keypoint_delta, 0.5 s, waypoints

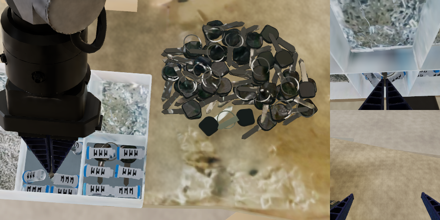R 345 708 373, -17 57 81, 98 -1 21, 103. L -92 813 156, -3 88 -47, 100 -1 -7, 5. Camera 854, 6 96 27, 100 -6 0

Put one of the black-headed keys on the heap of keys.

L497463476496511524507511523
